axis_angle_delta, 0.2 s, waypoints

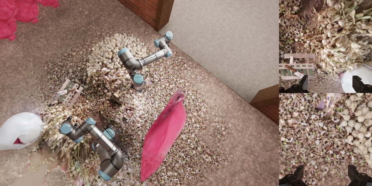R -122 -783 405, 0 0 -100, 99 -10 0, 88. L 373 411 553, 48 1 -88, 0 100 1, 87. Camera -276 161 1927, 12 -23 -97, -89 -46 0

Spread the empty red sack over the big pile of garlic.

right position: -4.0 -0.9 -1.6; rotation: -0.01 -0.04 -1.00 6.4
